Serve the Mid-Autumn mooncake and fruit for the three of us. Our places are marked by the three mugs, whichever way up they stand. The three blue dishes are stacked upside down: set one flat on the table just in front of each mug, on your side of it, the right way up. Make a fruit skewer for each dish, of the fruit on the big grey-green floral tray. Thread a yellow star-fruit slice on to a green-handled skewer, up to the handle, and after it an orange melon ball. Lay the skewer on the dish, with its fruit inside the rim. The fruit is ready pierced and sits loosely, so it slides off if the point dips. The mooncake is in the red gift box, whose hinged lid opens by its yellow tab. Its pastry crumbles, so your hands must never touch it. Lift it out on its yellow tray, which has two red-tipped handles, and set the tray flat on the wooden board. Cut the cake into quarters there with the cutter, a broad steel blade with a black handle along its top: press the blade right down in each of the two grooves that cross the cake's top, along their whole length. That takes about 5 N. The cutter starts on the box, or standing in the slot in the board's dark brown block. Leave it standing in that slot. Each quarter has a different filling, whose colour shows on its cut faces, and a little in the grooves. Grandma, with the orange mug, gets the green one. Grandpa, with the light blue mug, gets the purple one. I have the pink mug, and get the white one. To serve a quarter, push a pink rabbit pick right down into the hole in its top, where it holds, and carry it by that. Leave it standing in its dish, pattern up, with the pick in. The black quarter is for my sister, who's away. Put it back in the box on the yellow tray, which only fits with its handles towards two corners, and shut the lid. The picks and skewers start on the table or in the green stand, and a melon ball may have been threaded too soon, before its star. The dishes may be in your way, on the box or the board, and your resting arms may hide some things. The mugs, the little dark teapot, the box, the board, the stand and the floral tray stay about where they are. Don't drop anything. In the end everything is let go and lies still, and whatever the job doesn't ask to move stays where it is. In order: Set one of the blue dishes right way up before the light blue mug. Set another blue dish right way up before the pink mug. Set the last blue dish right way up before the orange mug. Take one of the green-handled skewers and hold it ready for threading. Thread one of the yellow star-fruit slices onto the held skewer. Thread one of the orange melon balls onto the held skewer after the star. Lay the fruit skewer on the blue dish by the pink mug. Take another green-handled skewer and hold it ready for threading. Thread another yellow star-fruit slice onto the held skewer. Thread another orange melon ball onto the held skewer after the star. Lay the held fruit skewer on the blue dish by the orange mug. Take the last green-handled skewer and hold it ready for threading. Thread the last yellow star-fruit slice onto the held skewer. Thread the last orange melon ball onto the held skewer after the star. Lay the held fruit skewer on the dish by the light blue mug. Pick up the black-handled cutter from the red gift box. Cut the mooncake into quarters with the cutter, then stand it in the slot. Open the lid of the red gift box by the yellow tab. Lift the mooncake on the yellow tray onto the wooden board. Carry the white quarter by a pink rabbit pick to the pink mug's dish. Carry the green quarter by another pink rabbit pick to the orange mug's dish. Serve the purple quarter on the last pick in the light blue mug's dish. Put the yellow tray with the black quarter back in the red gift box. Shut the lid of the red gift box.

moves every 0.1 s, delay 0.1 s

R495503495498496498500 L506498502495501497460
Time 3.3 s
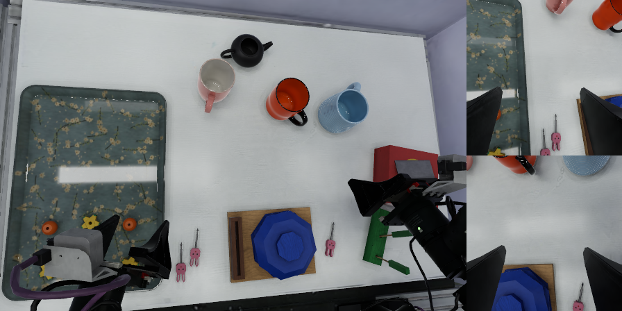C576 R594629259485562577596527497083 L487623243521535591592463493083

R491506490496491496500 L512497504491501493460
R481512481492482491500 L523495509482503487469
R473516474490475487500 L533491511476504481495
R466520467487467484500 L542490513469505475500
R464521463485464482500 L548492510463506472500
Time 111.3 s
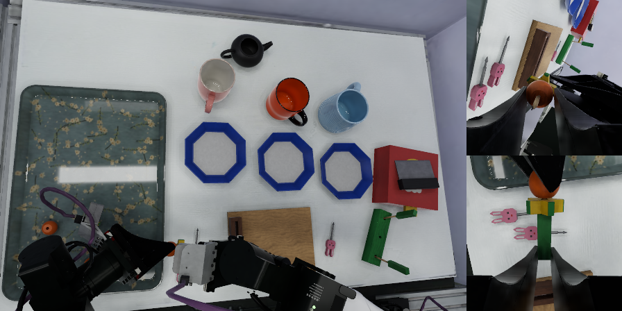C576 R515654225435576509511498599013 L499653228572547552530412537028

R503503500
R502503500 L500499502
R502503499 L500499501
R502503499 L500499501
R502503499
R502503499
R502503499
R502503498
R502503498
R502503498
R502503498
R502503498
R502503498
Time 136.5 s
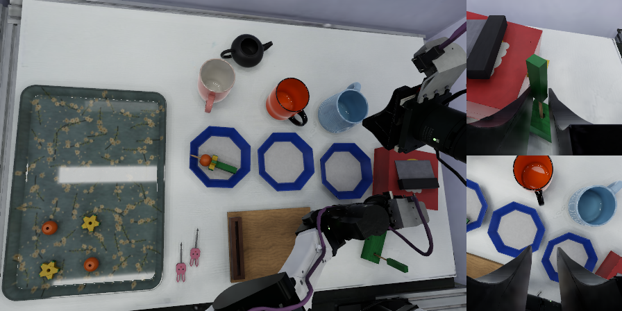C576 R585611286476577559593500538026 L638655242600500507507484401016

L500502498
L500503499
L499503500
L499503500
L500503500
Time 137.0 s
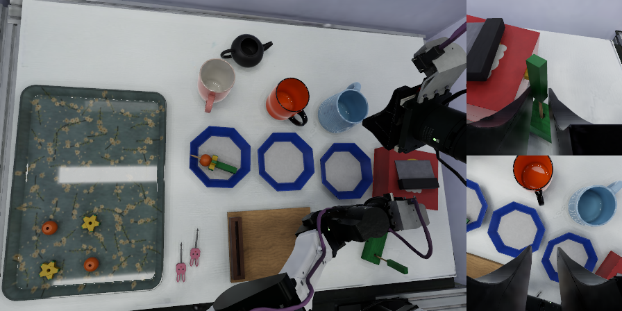C576 R585611286476577559593500538026 L638655241600499507507485401016

L500503500
L500504500
L500505500
L500505500
L500505500
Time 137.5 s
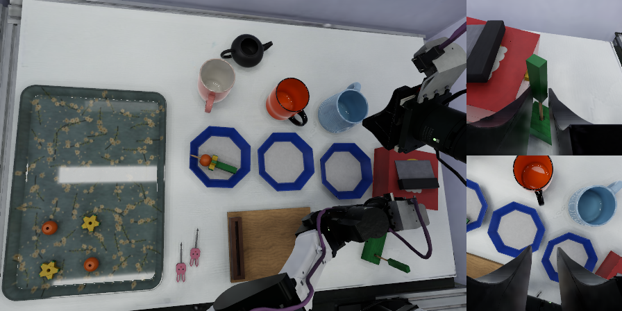C576 R585611286476577559593500538026 L638654241600498507506485401016

L500505500
L500505500
L500504500
L500504500
L500503500
hold
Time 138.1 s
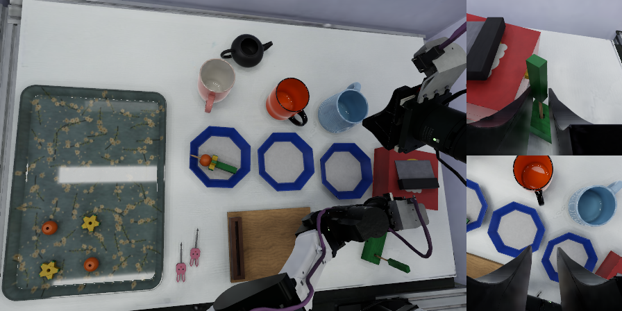C576 R585611286476577559593500538026 L638655242600499507507484402016

hold
L499501498504500499490
L498501496507500498490
L497501494511500496490
L496501492514500495490
L496499491516500494490
L496499491517500494490
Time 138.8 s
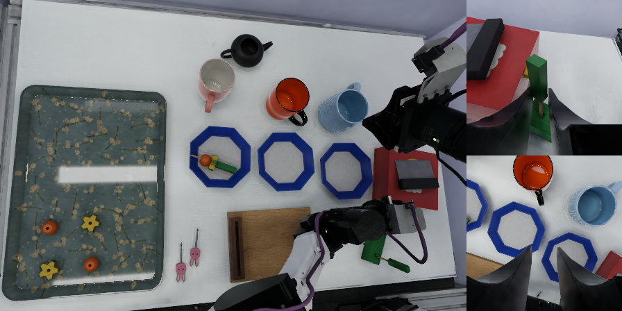C576 R585611286476577559593500538026 L638655240600495507506491401016

L496498491515500495490
L496496492514499495490
L497493494510499497490
L497489495508499498490
L498485496505500499490
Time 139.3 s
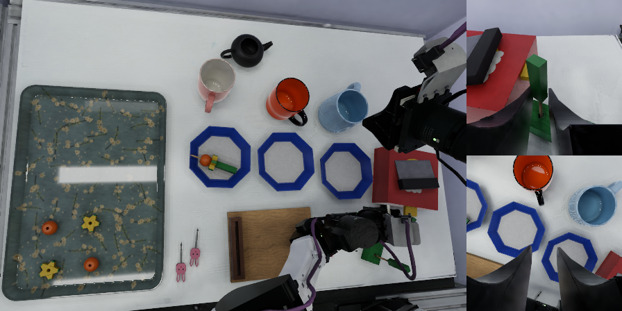C576 R585611286476577559593500538026 L637655238599491506506503400016

L498481497504500499490
L497478497504500499490
L497474497504500499490
L497474497504500499490
L498474497504500498490
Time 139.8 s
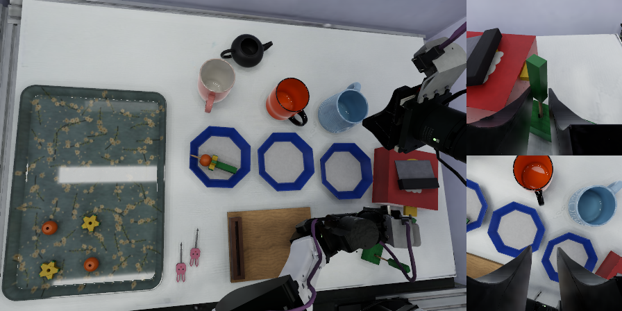C576 R585611286476577559593500538026 L637655238600492506506503400016

L498475497504500498490
L498474497504500497490
L498474497504500497490
L498474497504500497490
L498475498503500497490
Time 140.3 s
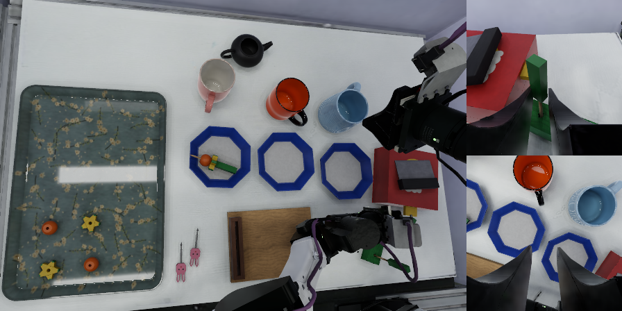C576 R585611286476577559593500538026 L637655238600493506507504400016

L499476498503500497490
L499483499502500497490
L499495500
L499505501
L499509502
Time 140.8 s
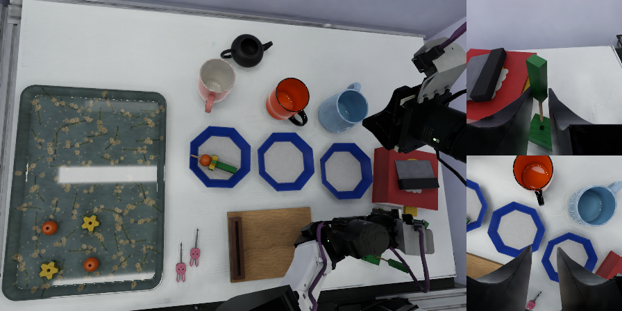C576 R585611286476577559593500538026 L637647237599490506506506400016

L500507502
L500506502
L500506502
L500506502
L500506502
L500506502
L500506502
L500507501
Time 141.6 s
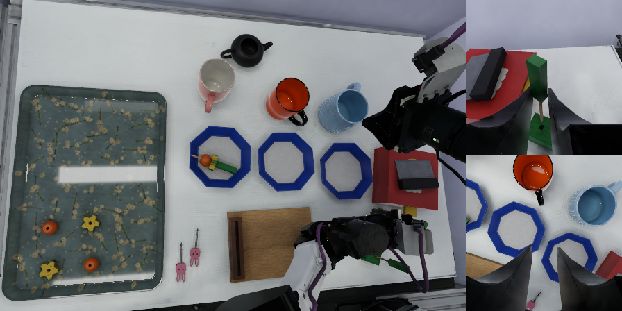C576 R585611286476577559593500538026 L637646237599489506506507400016

L501507500
L501506500
L501503500
L500499501
L500497500
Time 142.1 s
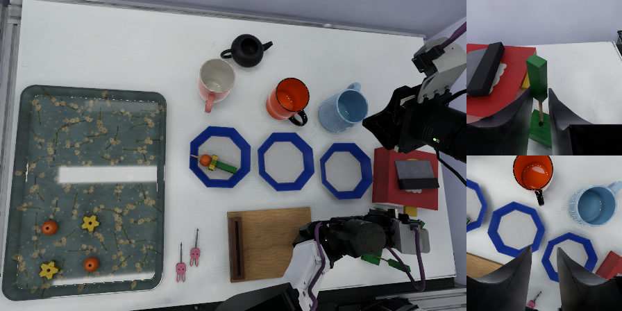C576 R585611286476577559593500538026 L637649237599490506506506400016

L500497500
R500500500500500500522 L500487500
R500500500500500500522 L499477500
R500500500500500500515 L481472501493500506490
L463466502485499511490
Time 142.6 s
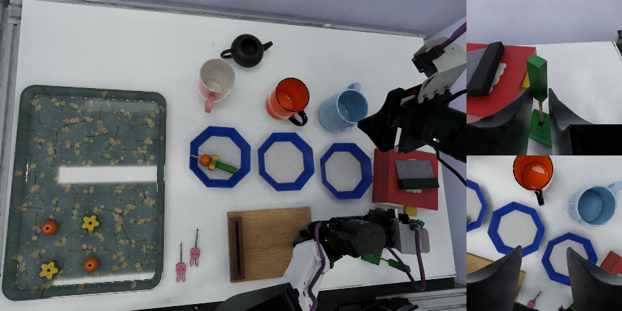C576 R585611286476577559593500538047 L636650237600492506506505400016

L440458501476499518490
L425454504469498521490
L418460504465498524490
L415475500461499526490
L413497493456500529490
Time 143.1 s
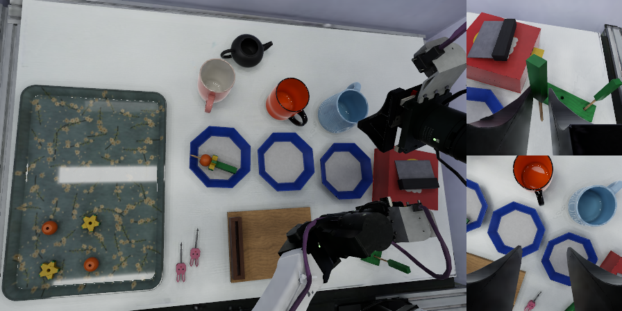C576 R585611286476577559593500538047 L612632241599513510513479403016

L410514487453502532490
R499501498501499500500 L406524482449502532490
R498502497503497500500 L404524479448503530490
R497504495505495499500 L404520476448502526490
R495502495508493499500 L406514474448502521490
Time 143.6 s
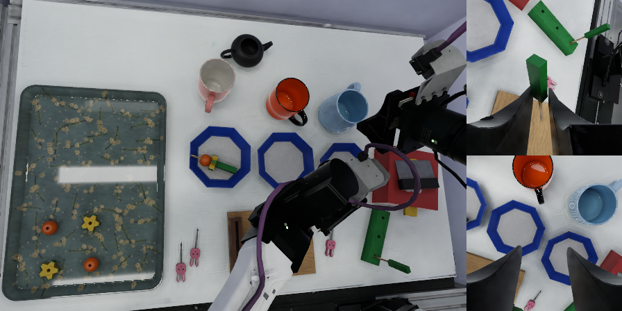C576 R586613284476578558592499538047 L579639244588548498531440426016

R490501494514488499500 L411509472450502517490
R486503492519484499500 L417506471453503514490
R480506489523479499500 L426507472456504512490
R474503490527476499500 L431512471456504511490
R470502492531472499500 L443511470460504509490
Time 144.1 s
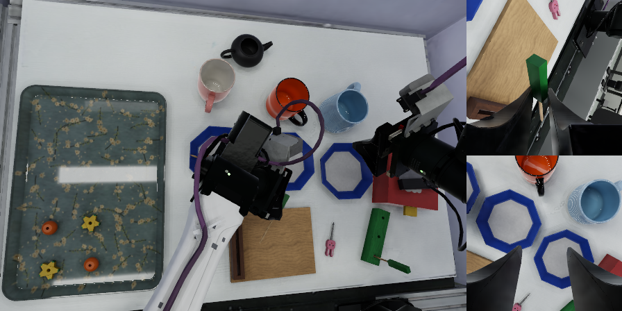C576 R586619277470571564585490551047 L549646244578558476548420463016

R469503492533470499500 L453503471466503506490
R468505489536467498500 L473491474476503502490
R466505486538465498500 L487483478484502498490
R464504483541463498500 L497481482489502497490
R462502481542461498500 L500482485491501496490
